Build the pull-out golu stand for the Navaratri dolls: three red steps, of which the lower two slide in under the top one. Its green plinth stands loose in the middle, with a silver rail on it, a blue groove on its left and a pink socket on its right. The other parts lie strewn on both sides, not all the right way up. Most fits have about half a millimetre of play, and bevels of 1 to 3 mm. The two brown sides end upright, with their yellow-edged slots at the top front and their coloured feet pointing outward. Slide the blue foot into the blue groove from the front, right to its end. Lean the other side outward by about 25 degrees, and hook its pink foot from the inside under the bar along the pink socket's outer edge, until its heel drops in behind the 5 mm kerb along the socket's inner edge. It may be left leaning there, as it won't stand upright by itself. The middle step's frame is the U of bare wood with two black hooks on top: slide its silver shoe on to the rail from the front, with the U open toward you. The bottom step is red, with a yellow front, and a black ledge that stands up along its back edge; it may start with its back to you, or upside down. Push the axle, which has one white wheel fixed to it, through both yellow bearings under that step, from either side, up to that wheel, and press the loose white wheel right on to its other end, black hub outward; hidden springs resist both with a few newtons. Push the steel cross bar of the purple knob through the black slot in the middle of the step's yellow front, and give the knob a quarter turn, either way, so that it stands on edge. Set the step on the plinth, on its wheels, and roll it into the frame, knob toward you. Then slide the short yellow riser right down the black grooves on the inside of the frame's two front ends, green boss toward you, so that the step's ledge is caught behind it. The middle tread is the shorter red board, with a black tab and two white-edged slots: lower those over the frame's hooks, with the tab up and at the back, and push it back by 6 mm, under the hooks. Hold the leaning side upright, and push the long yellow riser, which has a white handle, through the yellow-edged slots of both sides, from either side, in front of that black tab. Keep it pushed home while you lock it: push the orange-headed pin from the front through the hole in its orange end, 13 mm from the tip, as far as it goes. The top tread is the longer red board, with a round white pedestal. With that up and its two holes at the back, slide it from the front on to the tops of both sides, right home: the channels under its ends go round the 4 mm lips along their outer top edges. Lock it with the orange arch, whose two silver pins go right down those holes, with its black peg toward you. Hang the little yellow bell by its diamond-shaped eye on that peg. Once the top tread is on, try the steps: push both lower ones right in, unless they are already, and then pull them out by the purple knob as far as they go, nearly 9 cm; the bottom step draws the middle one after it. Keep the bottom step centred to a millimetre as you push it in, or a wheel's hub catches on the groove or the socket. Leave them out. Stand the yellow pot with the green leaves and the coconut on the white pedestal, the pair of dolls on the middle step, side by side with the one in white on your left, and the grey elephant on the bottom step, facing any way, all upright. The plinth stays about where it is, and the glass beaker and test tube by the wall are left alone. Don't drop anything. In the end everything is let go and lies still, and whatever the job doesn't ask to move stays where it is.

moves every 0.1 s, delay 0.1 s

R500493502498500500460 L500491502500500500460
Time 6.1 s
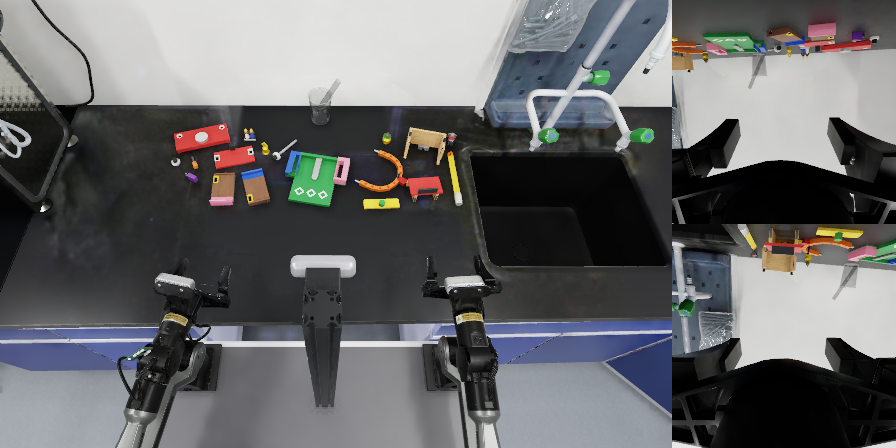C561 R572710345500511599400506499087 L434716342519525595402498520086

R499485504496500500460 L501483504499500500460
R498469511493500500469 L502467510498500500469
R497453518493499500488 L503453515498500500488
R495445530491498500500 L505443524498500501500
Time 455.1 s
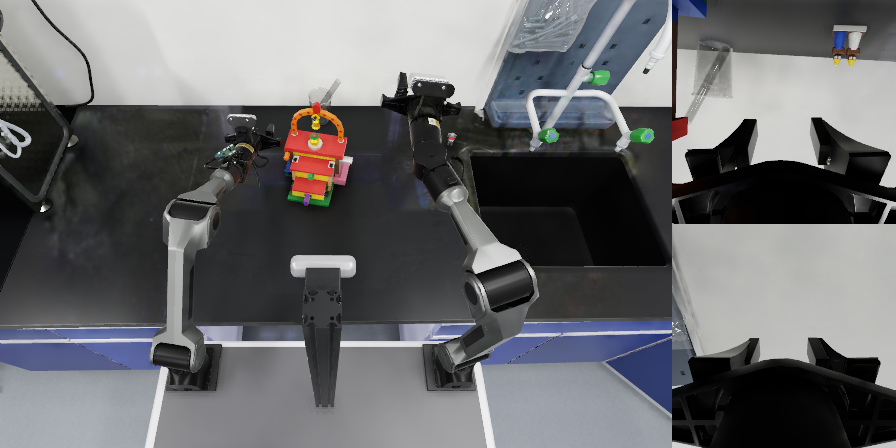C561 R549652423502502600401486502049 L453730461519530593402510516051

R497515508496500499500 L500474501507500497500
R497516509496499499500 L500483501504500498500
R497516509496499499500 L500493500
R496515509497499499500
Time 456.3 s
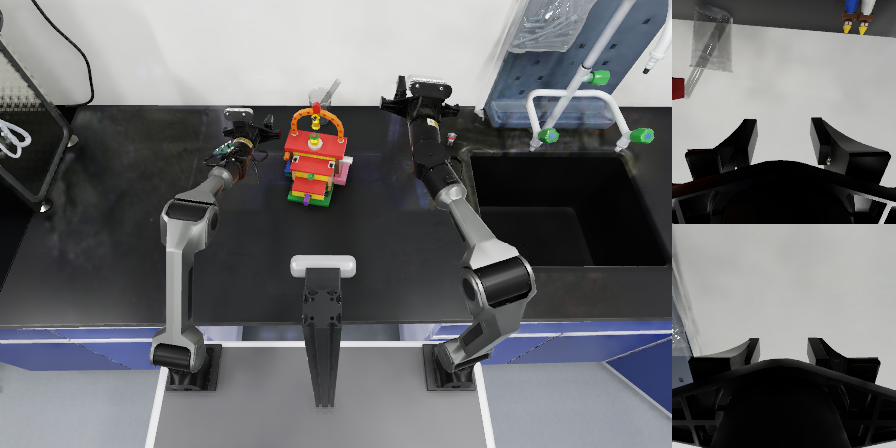C561 R548657425502505600401488502049 L453723462519524595402512516051

hold
L496507503501499501500
L491514506501497502500
L484525511502495504500
L478534514503493505500
L478533514503494504500
L478533513504493504500
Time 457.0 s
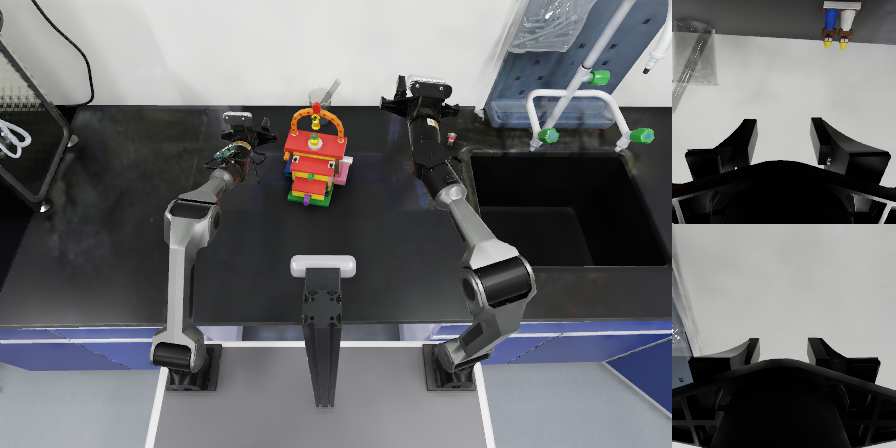C561 R548657425502505600401488502049 L447732466513523596401507511051

L478532514504493504500
L480528513504493504500
L482528512503494504500
L484527512503495504500
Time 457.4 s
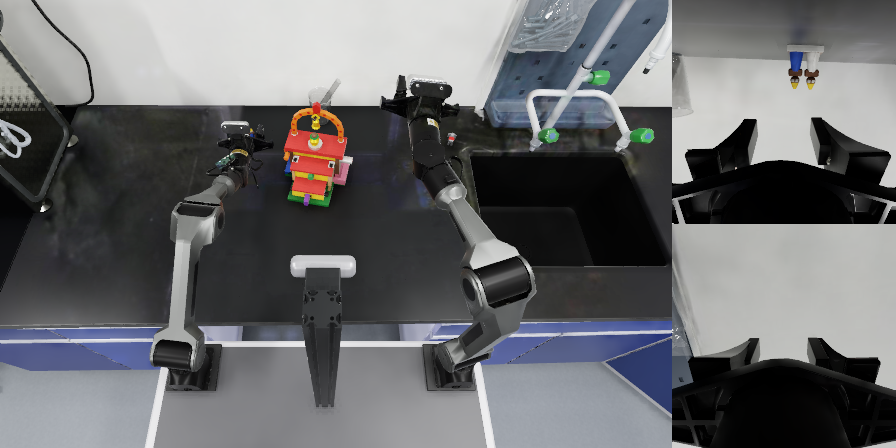C561 R548656425502505600401487502049 L442742469506522597400504506051

L493524513502497503500
L501522512
L502517512
L499515512
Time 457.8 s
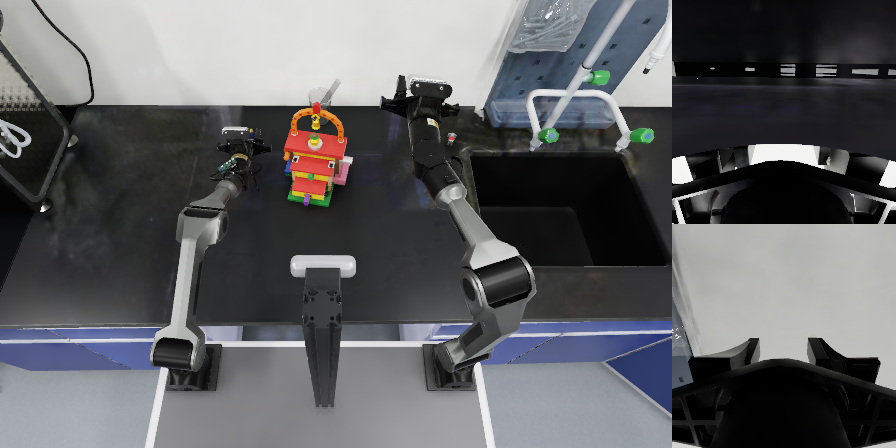C561 R548656425502505600401487502049 L439751474502520598400501502051

L498512510
L497510508499499500500
L499507505
L499505504
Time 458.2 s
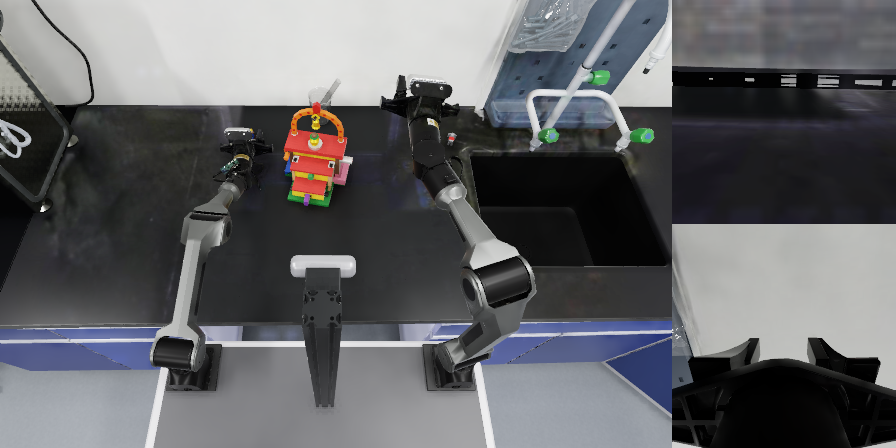C561 R548656425502505600401487502049 L439755477502520598400501502051

L499501503501499501500
L499497502
L499497501502500501460
L500496501501500501460
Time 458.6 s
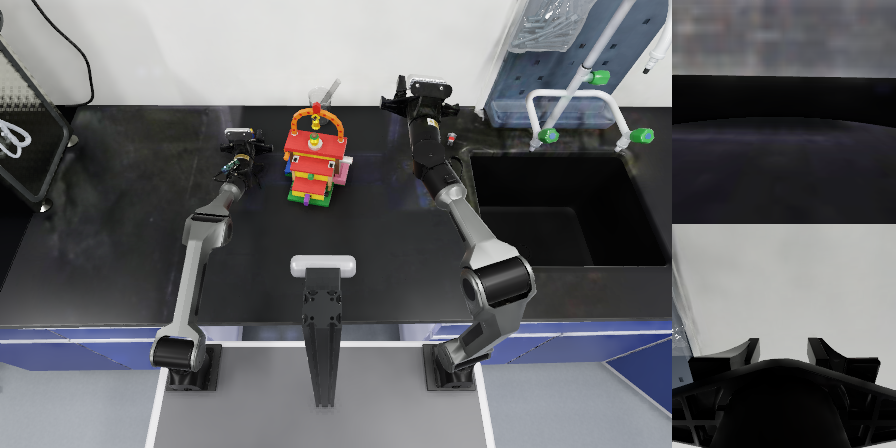C561 R548656425502505600401487502049 L439755478502520598400501501044

L500497500501500500463
L500498500501500501470
L500498500501500500470
L500498500501500500470
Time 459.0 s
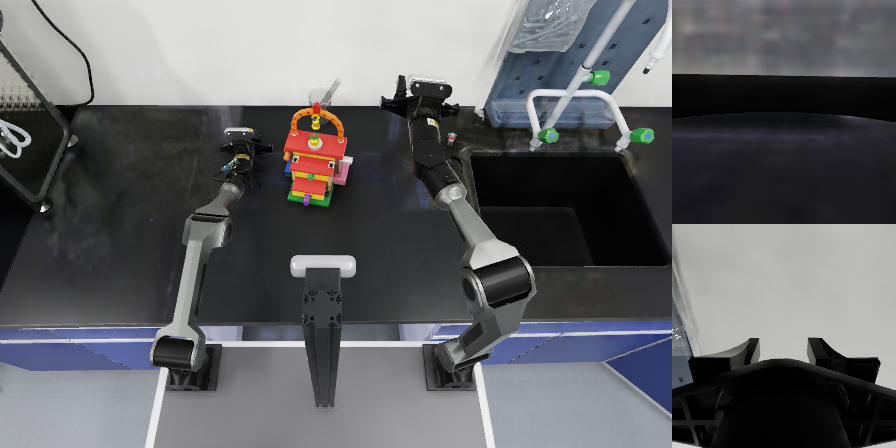C561 R548656425502505600401487502049 L439755478502520598400501501031

L500491499
L500484499
L500478499
L500472500
L500477501
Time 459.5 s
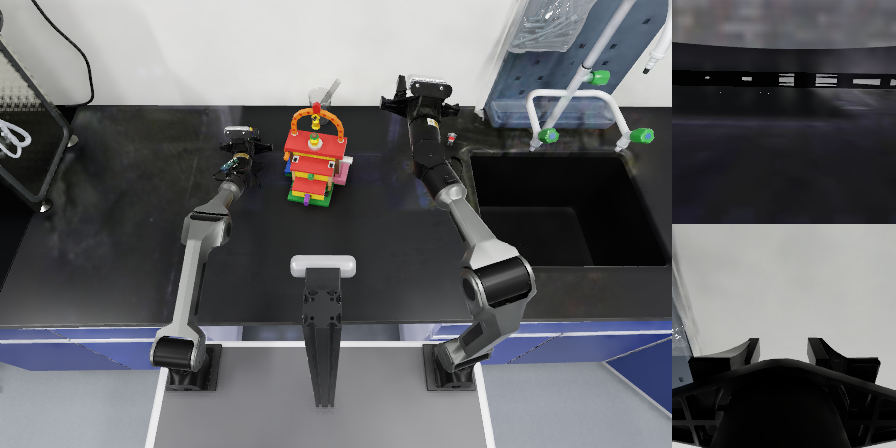C561 R548656425502505600401487502049 L439751477502519598400501501031

L500486501
L500495500
L499498499
L499497500
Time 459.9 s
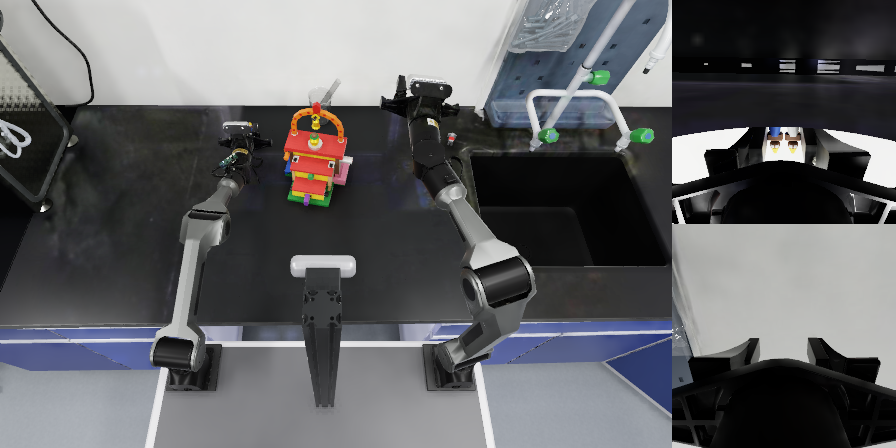C561 R548656425502505600401487502049 L439748478502518598400501502031

L500497500
L500496500
L500496500
L500498500
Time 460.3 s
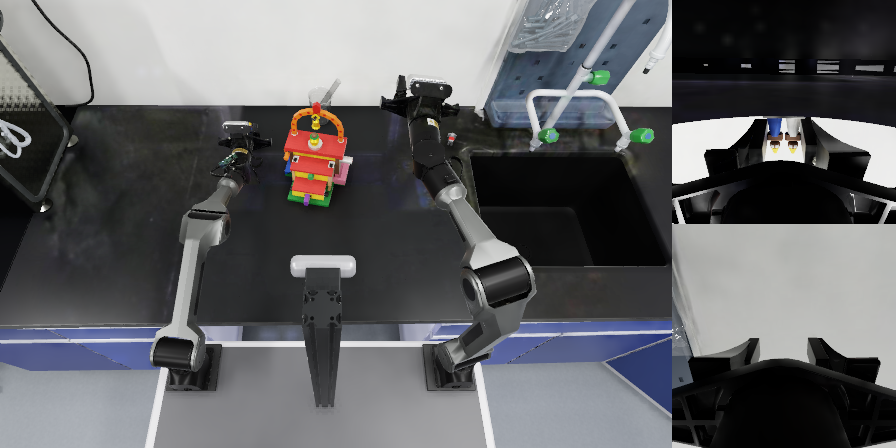C561 R548656425502505600401487502049 L439748478502519598400501502031

hold
hold
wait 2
L506492498501500500490
L513483497502501500490
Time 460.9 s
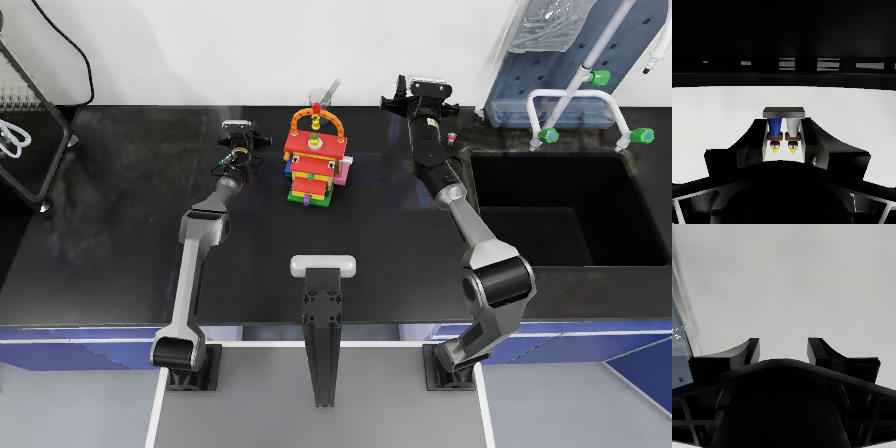C561 R548656425502505600401487502049 L439747478502519598400501502031

L517468493503501499490
L523454489504502498490
L527444483505502496490
L527439478504501494490
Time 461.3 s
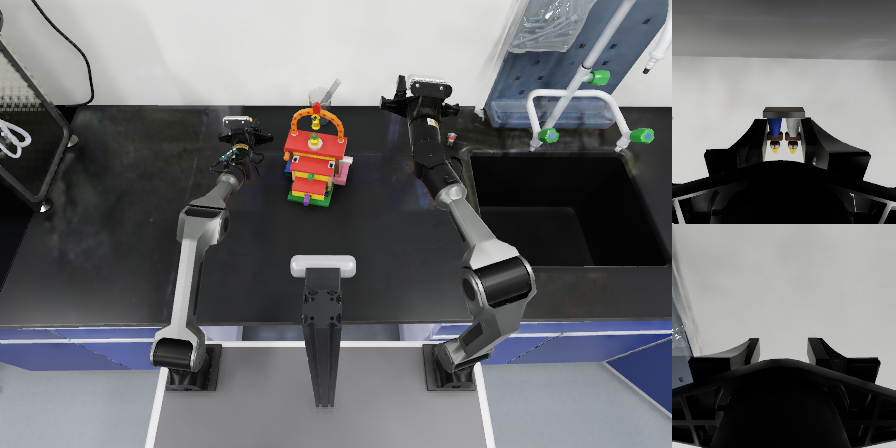C561 R548656425502505600401487502049 L442739475502519598400502502031

L525441471503500493490
L523446466501499492490
L523453460500499491490
L524460456499499491490
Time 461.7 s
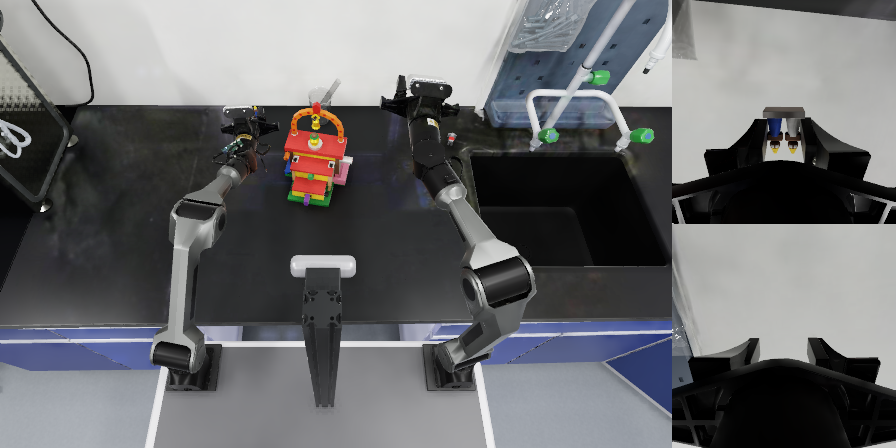C561 R548656425502505600401487502049 L449719466503517599401511501031

L524472457499500493490
L524482460498501495490
L523490464498501497490
L526497466498502499490
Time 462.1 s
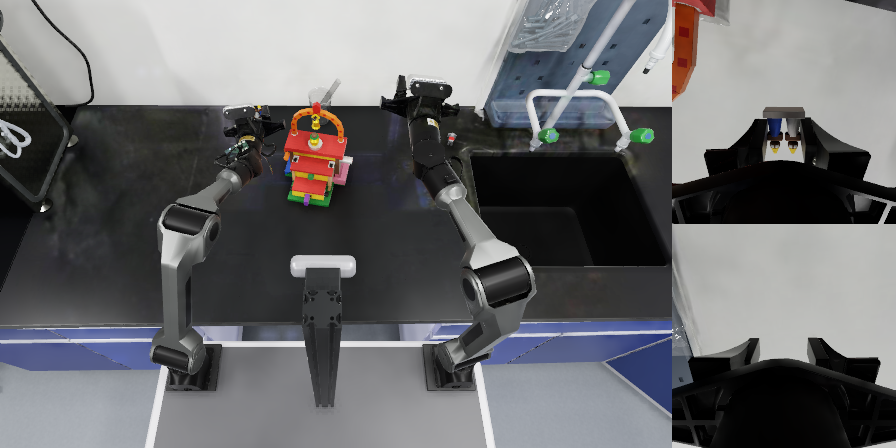C561 R548656425502505600401487502049 L456705450504517598402521500031

L528501467499503501490
L530505467499503502490
L534511470500505505490
L538515473501506508490
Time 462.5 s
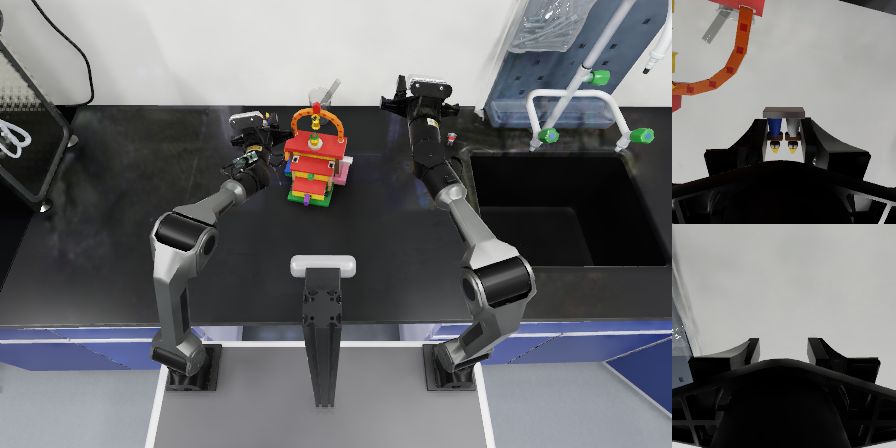C561 R548656425502505600401487502049 L464701439506516598402522502031

L541518475502507509490
L530517484501506508490
L530524488501506508490
L533530491501506510490
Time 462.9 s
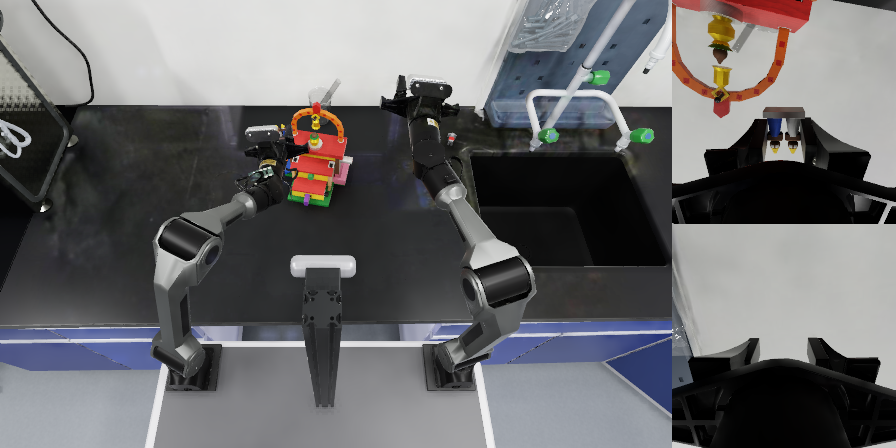C561 R548656425502505600401487502049 L473702432510514599402517507031

L540537489502508511490
L535537492500507511490
L531545495499507510490
L528547499498506509490
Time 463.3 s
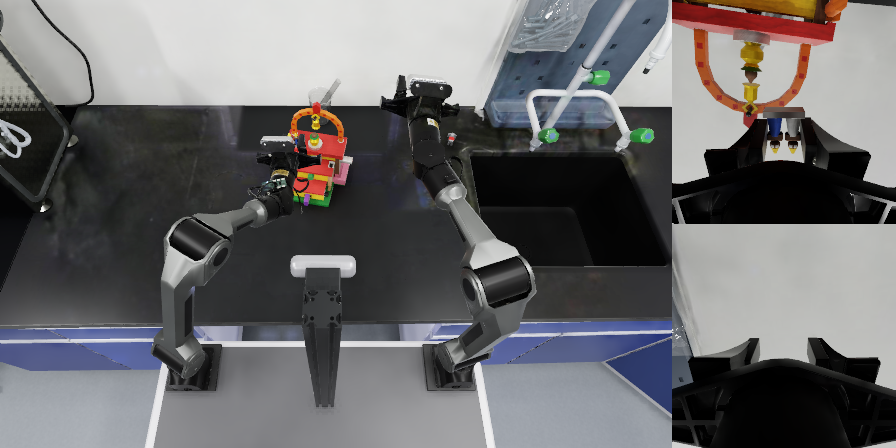C561 R548656425502505600401487502049 L482708429514512598401510513031

L527547499498506508490
L523545500497505507490
L520537501498504505490
L516531502499504504490
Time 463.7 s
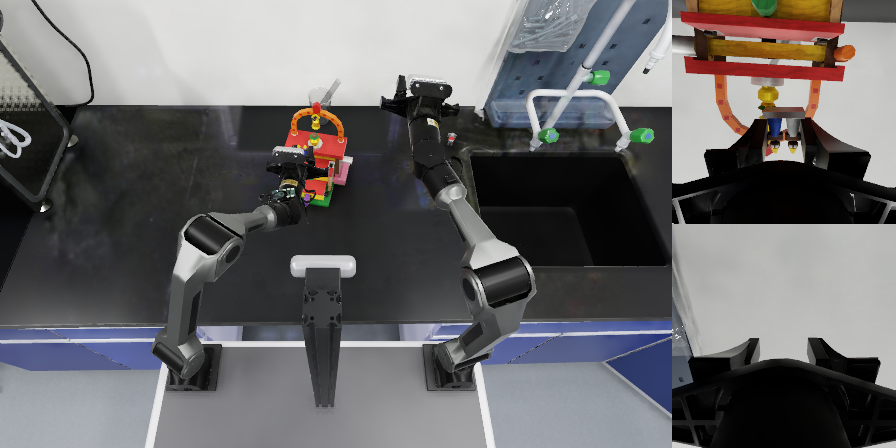C561 R548656425502505600401487502049 L486718428516516597401505515031

L515527502500504504490
L514525502500503504490
L512520501500503503490
L511520500499503503490
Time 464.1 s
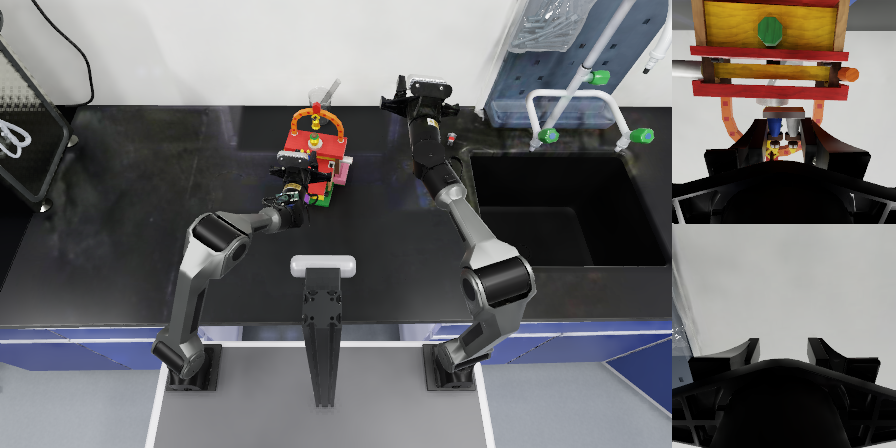C561 R548656425502505600401487502049 L488722429517516597401503516031

L510520501499503503490
L511522501499503503490
L511523501499503503490
L510521501499503502490
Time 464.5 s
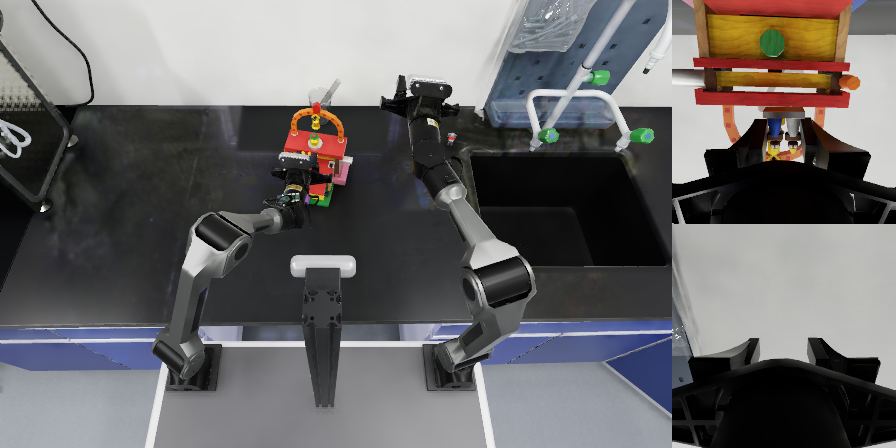C561 R548656425502505600401487502049 L488725429516517597401502516031

L510517500500503502490
L510515500500503502490
L509513500500503502490
L509513500500503502490
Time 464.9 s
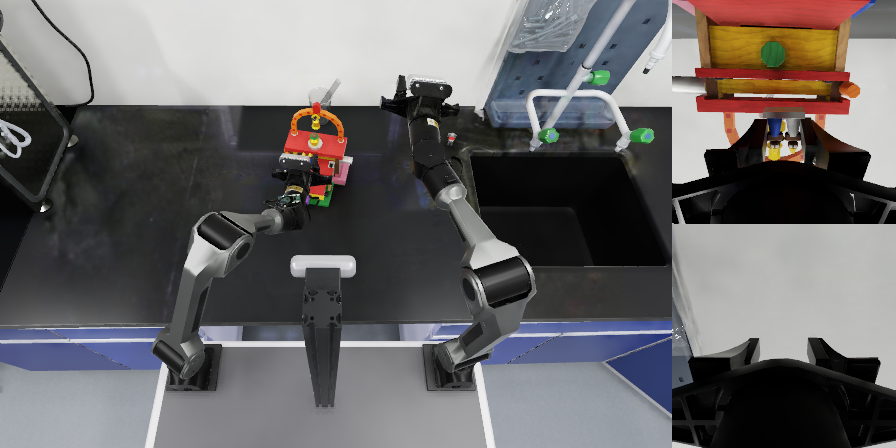C561 R548656425502505600401487502049 L488726429517517597401503517031

L509514500500502502490
L508511499
L505506499
L502502500
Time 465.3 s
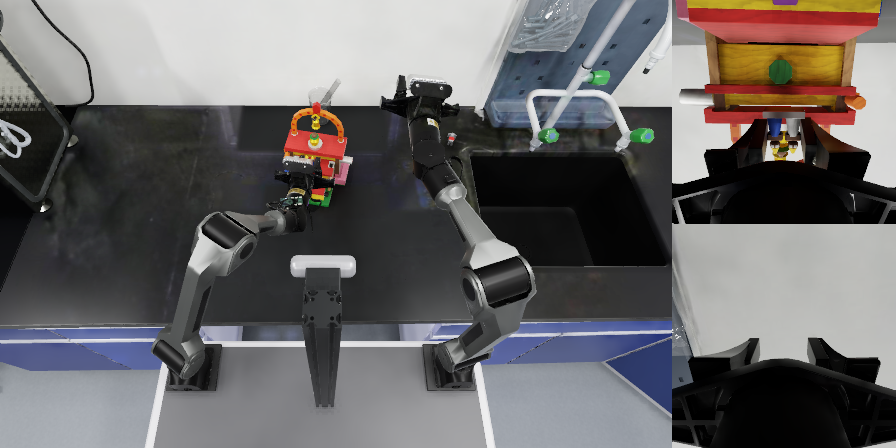C561 R548656425502505600401487502049 L490729429518518597402501518031

hold
hold
hold
hold
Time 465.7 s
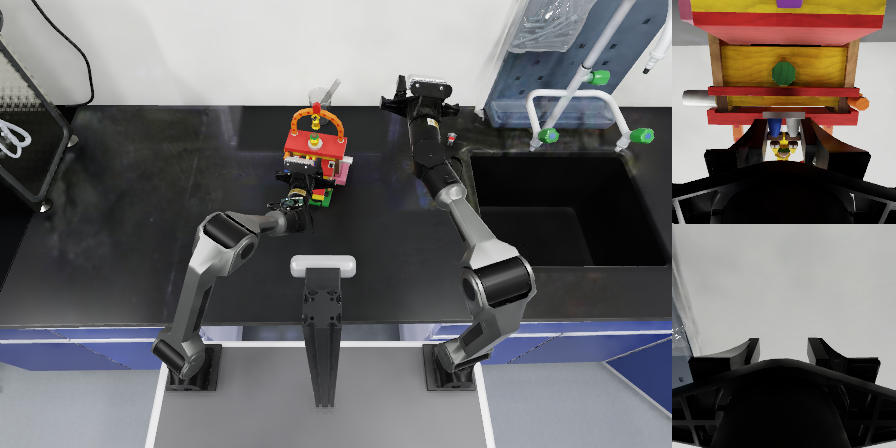C561 R548656425502505600401487502049 L491729429518518597402501519031

L498503503
L496507506
L496509507
L496509506
L496507504
L496505503
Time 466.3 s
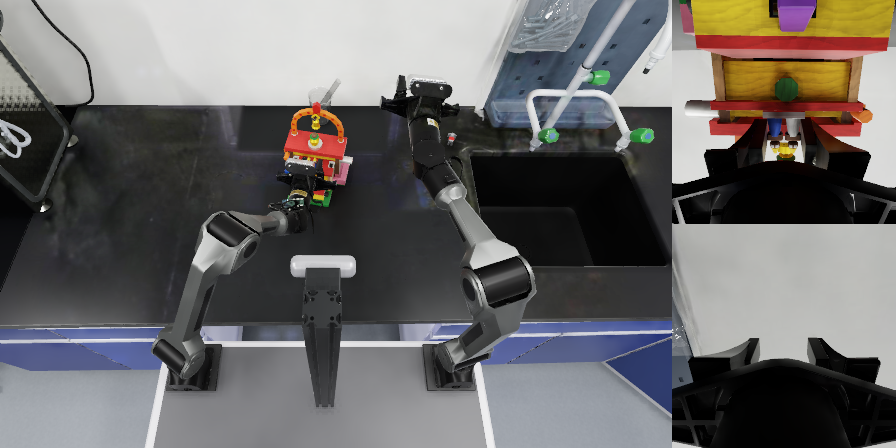C561 R548656425502505600401487502049 L491732430519518596402501520031

L498503501
L500503500
L499502500499500500518
L498502501499499500518
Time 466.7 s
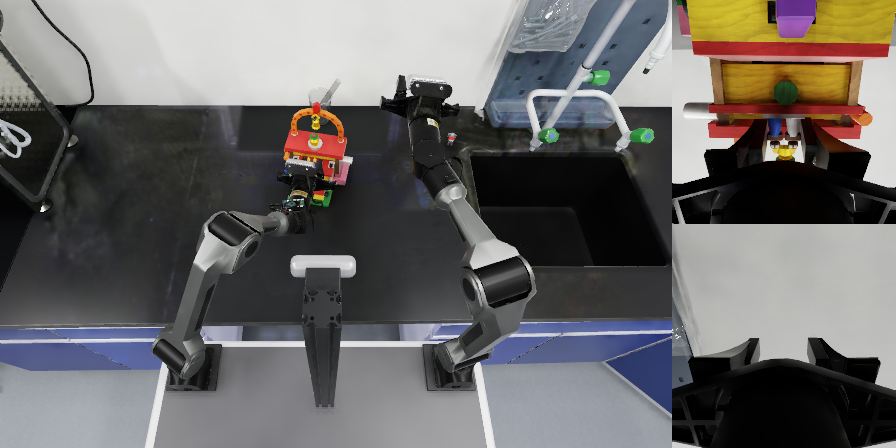C561 R548656425502505600401487502049 L491732430519517597402501519032

L497503500499499500515
L497502500
L497502500
L497503500
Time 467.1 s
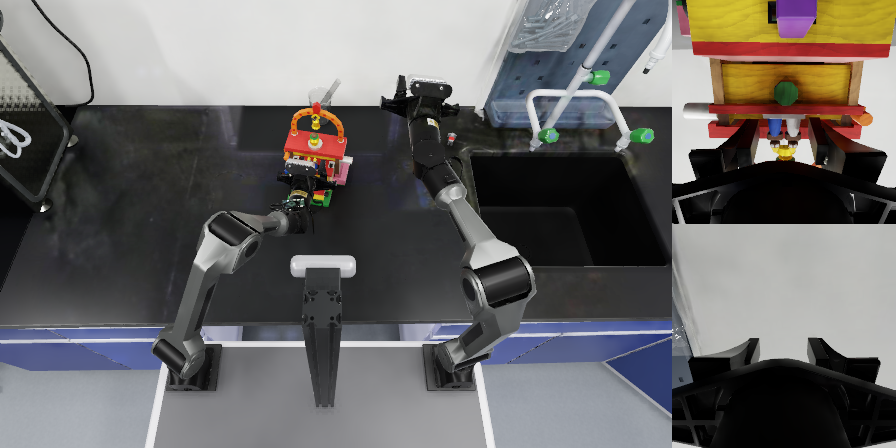C561 R548656425502505600401487502049 L491733430519517597402501519048

L497502500
L496502496
L496501492
L496500490
L497496492
L500493492
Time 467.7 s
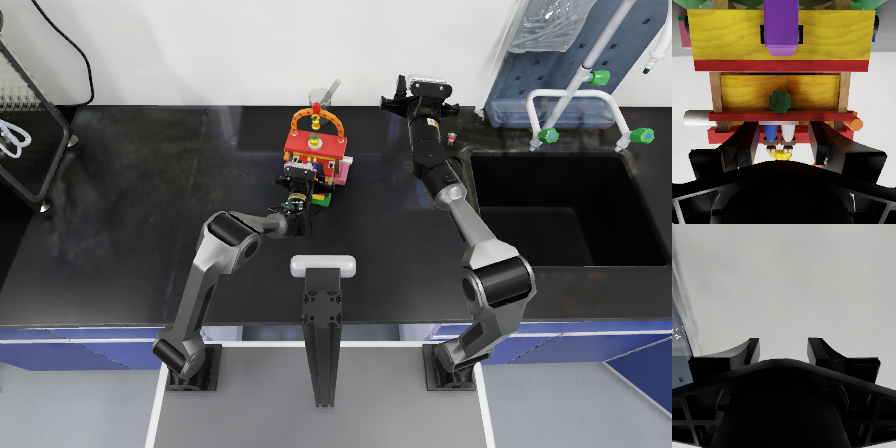C561 R548656425502505600401487502049 L490735428518519596402500519048

L501493491
L502494489
L501494490
L501495493
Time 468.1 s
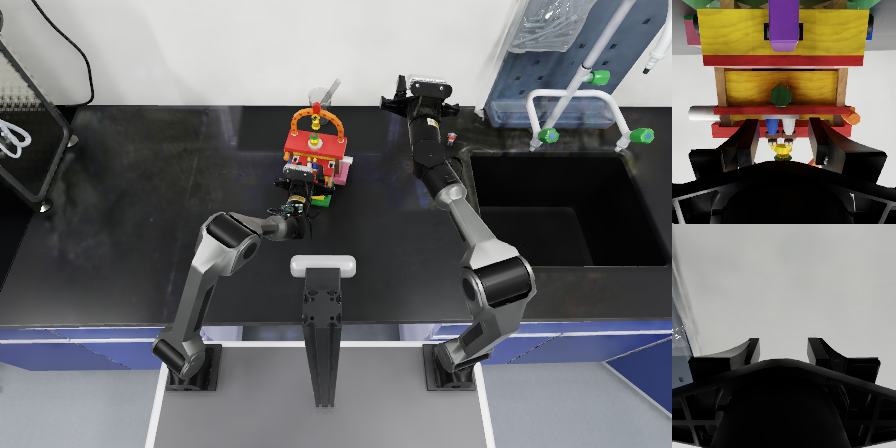C561 R548656425502505600401487502049 L490734426518519597402500519048

L501495496
L501496497
L501496498
L501496498
L500497498
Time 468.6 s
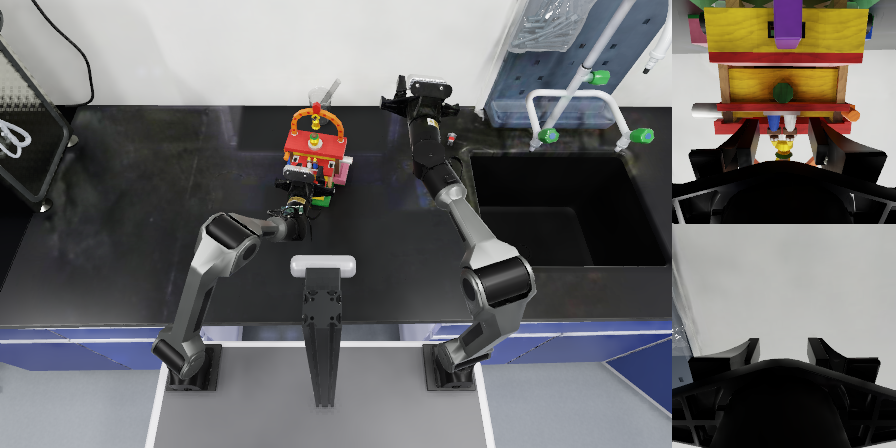C561 R548656425502505600401487502049 L490733425518518597402500519048

L500498499
hold
hold
hold
R504504507500502500489 L498495494
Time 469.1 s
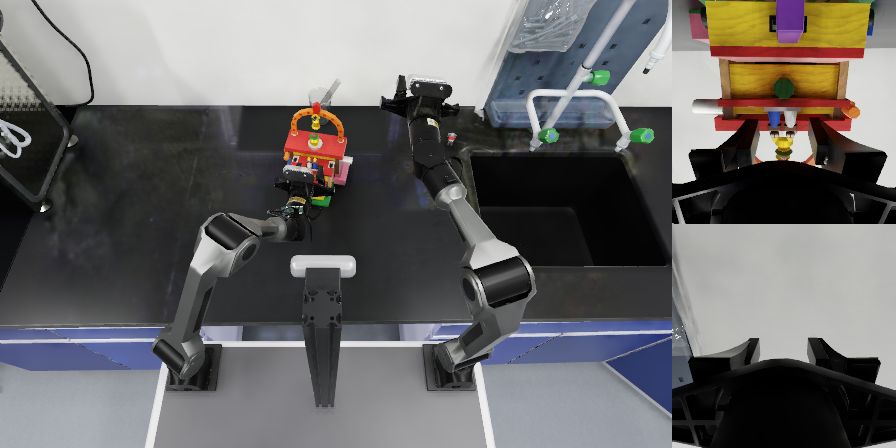C561 R548656425502505600401487502049 L490732425518518597402501519048

R507508514499503499489 L495490489501500499500
R512517523498504499494 L489477490503499497500
R516523528498506499500 L484467495505497496500
R516523527498505499500 L483466499506496496500
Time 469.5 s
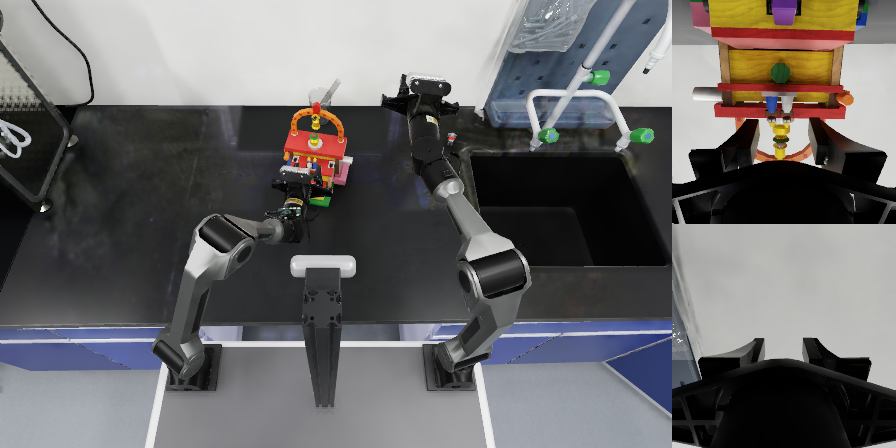C561 R551661431505507600401489505038 L488726422518515597402503518048

R515521524498505499500 L483466503506496496500
R516517521499505499500 L484468506506496496500
R517516519499505499500 L484468508506496496500
R517516519499505499500 L485467509506497496500
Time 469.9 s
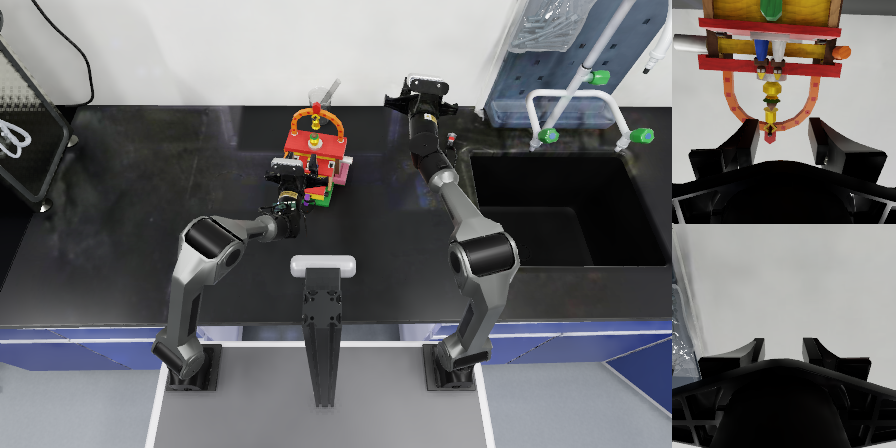C561 R555671439508511599401491509038 L484714422515507599401507515048

R520519520499506499500 L485464510507497496500
R522521521499506500500 L484461510507497496500
R524522521499506500500 L485460510507498497500
R519511513501505500500 L490472508505499498500
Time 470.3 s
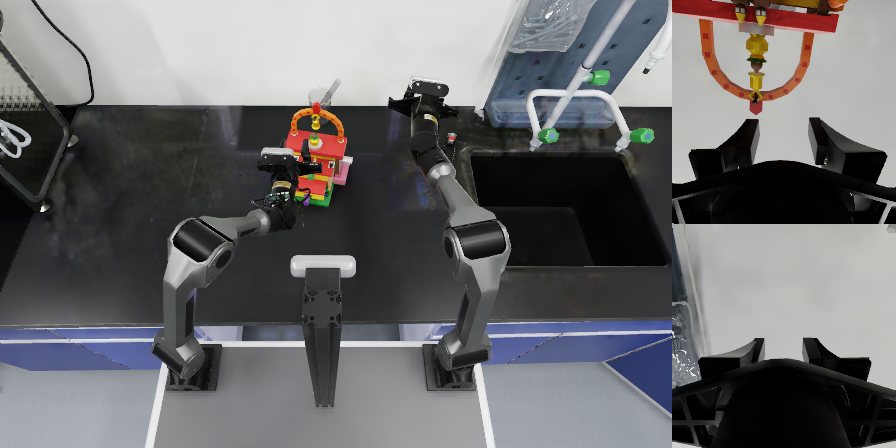C561 R559680446512515598401492513038 L480703424512499599401511512048

R519510511501505500500 L489473508505499499500
R520511512501505499500 L488471507505499499500
R524515515501506499500 L486464508507498498500
R521509510501505500500 L490472507505499499500
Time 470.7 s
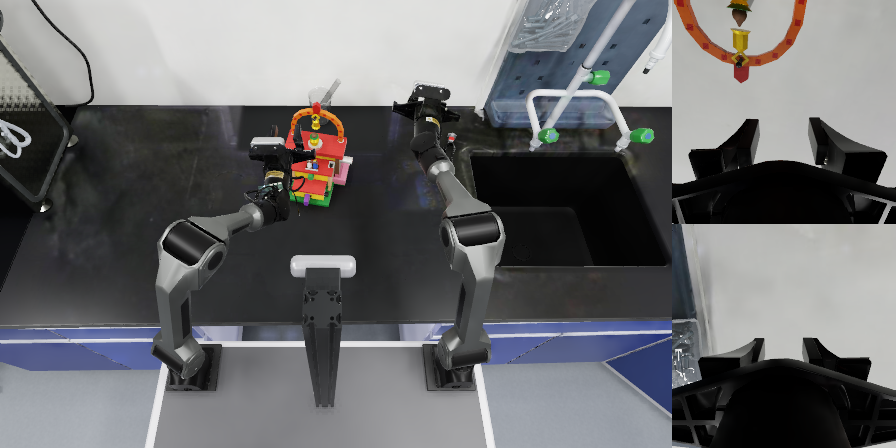C561 R564690451515519597402494516038 L476693426509492599402515510048

R522509509502506500500 L490472506505499500500
R523509510502506500500 L487470505505499500500
R526513512502506500500 L484465506507498499500
R523505508502506499500 L489474505505499500500
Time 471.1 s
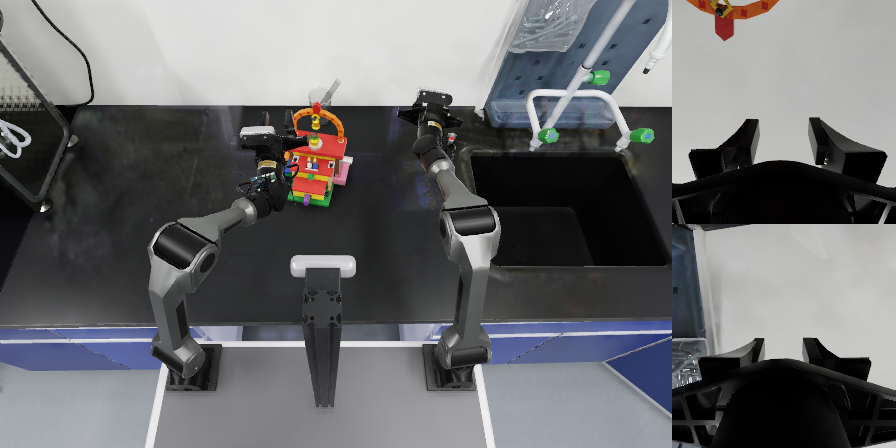C561 R571702457518523595402495520038 L470680427504483598402519508048

R523505507502506499500 L490474504505499501500
R524506507503506499500 L488471503505499500500
R527510508503506500500 L485465503507498500500
R523502505504506500500 L489474503505499501500
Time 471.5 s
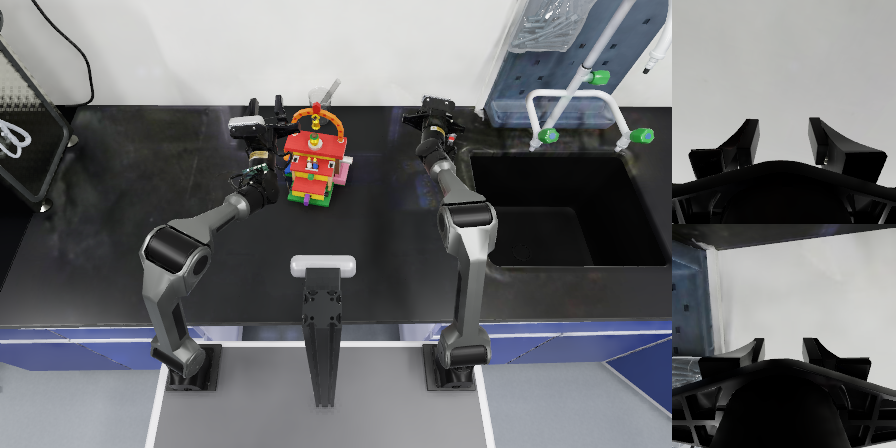C561 R576713460521527594403497523038 L465669427501475597403523506048

R524502505504506500500 L489474502505499502500
R525502507504506499500 L487472500505499502500
R529506508504507499500 L485467499506498501500
R524499505504506499500 L490476501504499502500
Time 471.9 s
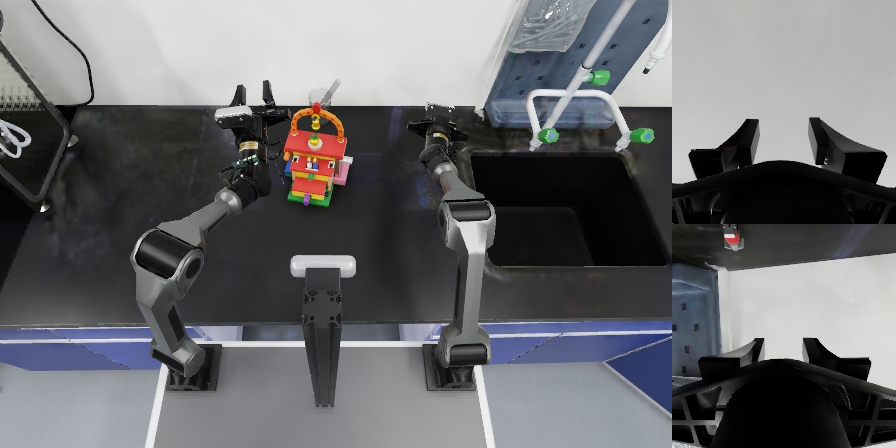C561 R582723462523531592403497525038 L460658426496468595403526505048

R524500505504506499500 L490477500504499502500
R525500506505506499500 L488476499504499502500
R527505507505506499500 L485471497505498502500
R523497505505506500500 L490478500503499502500
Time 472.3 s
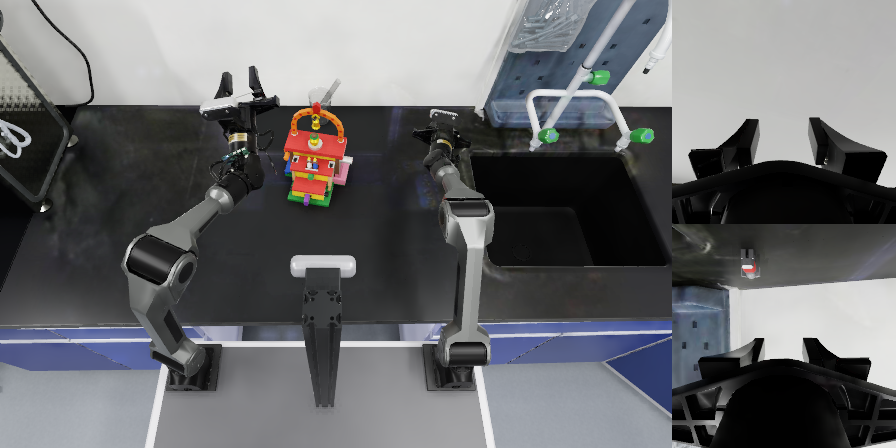C561 R588734463526535590404499528038 L454648424492461592404529504048

R521497505506506500500 L491479499503499503500
R520497506506505500500 L490478497503499503500
R522501507505505500500 L486474495504498503500
R519493505506505499500 L492483499502499503500
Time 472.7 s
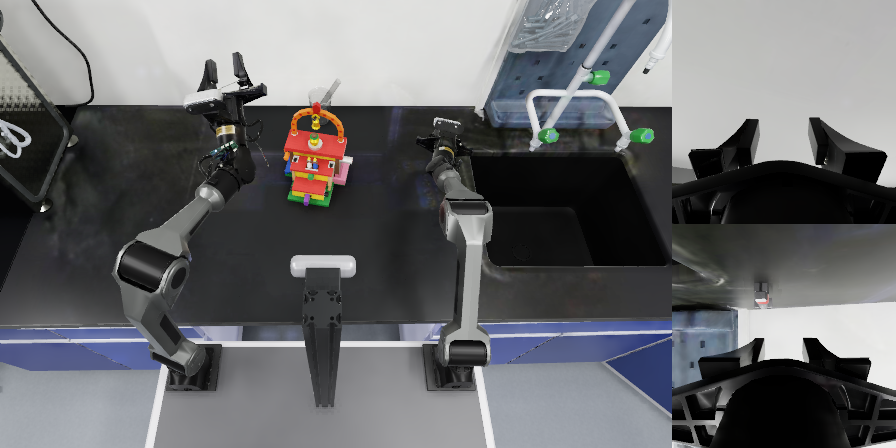C561 R592743464527537589405498530038 L449639421489455589405531504048

R518491506506505499500 L492483497502499503500
R517489508507504499500 L491485496502499502500
R517488509508504499500 L490484495502499502500
R514482506507504499500 L494491500
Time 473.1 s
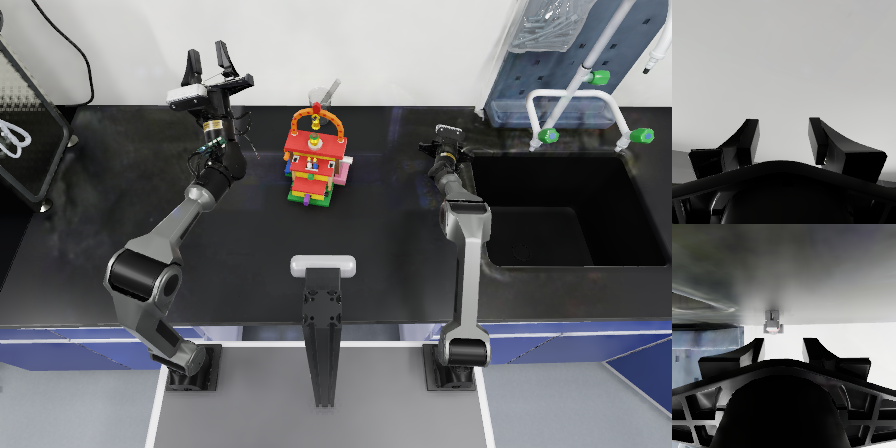C561 R596752465528539588405499531038 L444630416485449585406533504048

R512478506508504499500 L496494502500499503500
R510474506508504498500 L498496504500500503500
R510472507509504498500 L498497505499500503500
R511472506508504498500 L499498505499500503500
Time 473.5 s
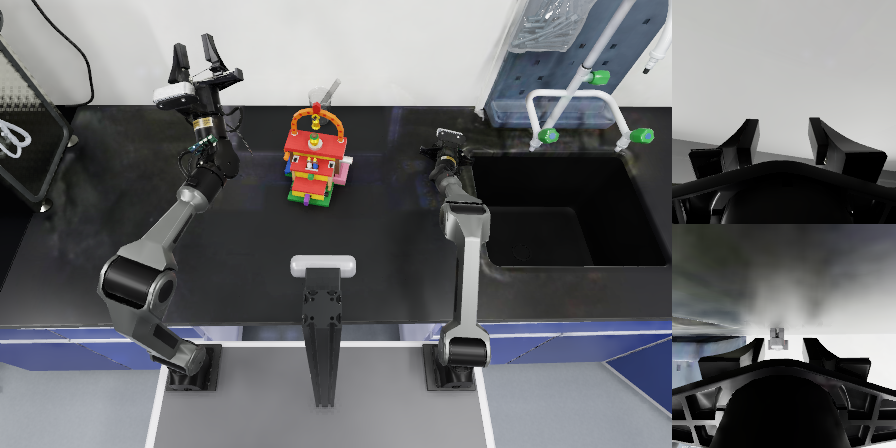C561 R597756466528540587405499531038 L440624412483445582406535504048

R511471505508504499500 L501499506499500504500
R510468505508504498500 L503504510497500504500
R509467504509504499500 L504505511497500504500
R508466504509504498500 L504505511497501504500
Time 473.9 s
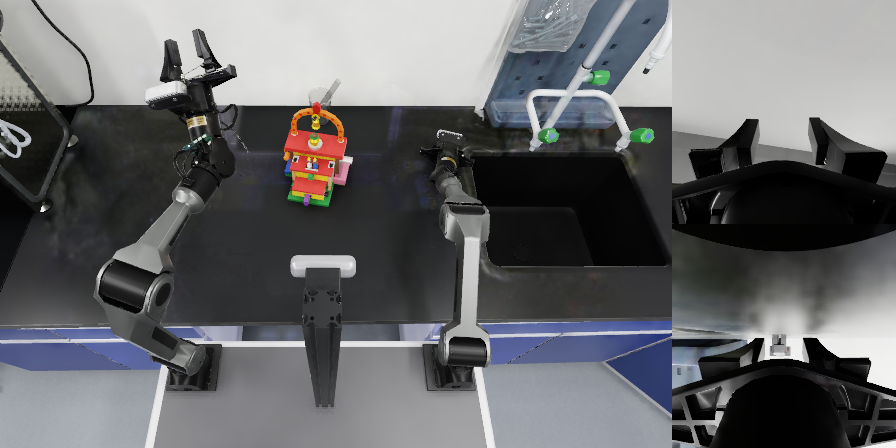C561 R598758466528541587405499531038 L438620410481442580407536504048

R508466504509504499500 L503505510497500504500
R508466504508504498500 L503504510497500504500
R508465504508504498500 L504505511496501505500
R508467504508503498500 L505508513496501505500
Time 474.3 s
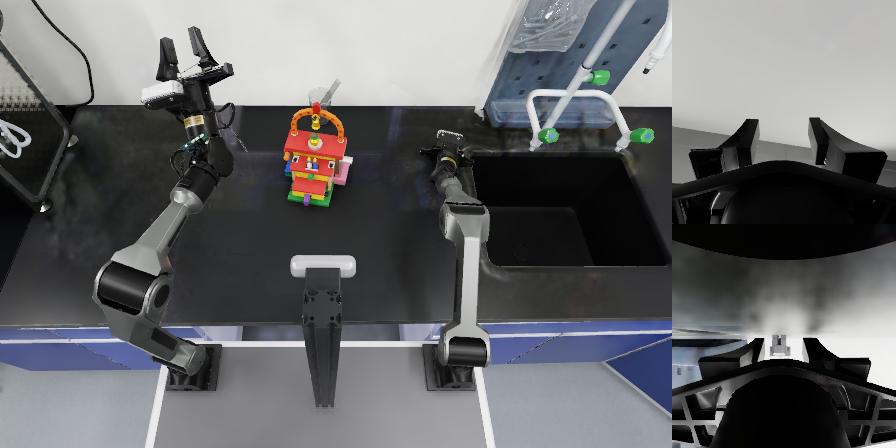C561 R598757467529539587405499532038 L437618408480441578407537504048

R506473503507503499500 L506510515495501505500
R504484501504502499500 L509512516494501505500
R502495500 L509513517494501505500
L509513517494501505500
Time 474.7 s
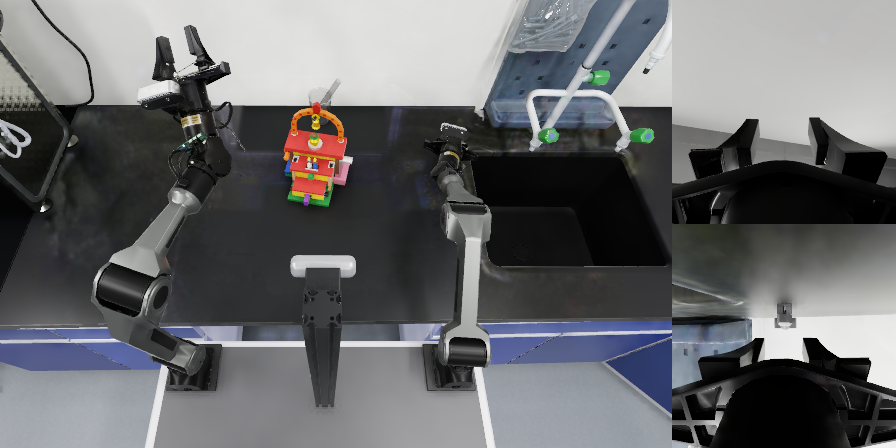C561 R600749468532533589406498534038 L436617408479441578407537504048

R500502500 L509513516495501505500
R500502500 L508512514495501504500
R499502500 L505508509497501503500
L502503503
